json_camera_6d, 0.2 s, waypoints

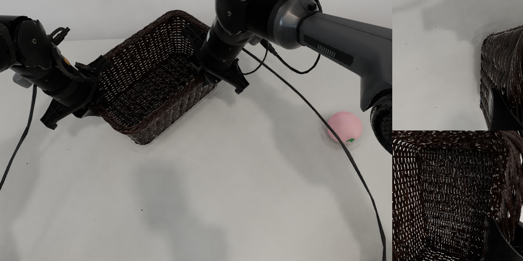R 16 -102 627, -24 29 93, 68 73 -6, 15. L -181 -44 611, 21 27 94, 66 -74 7, 13. Camera 606, -5 -50 -87
{"right": {"position": [0.016, -0.102, 0.627], "rotation": [0.693, -0.616, 0.374, 0.680, 0.731, -0.057], "gripper": 0.015}, "left": {"position": [-0.181, -0.044, 0.611], "rotation": [-0.718, -0.609, 0.337, 0.664, -0.745, 0.070], "gripper": 0.013}}

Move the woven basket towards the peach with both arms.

{"right": {"position": [0.036, -0.076, 0.612], "rotation": [0.697, -0.613, 0.371, 0.676, 0.735, -0.057], "gripper": 0.000}, "left": {"position": [-0.161, -0.027, 0.600], "rotation": [-0.714, -0.608, 0.348, 0.668, -0.740, 0.076], "gripper": 0.000}}
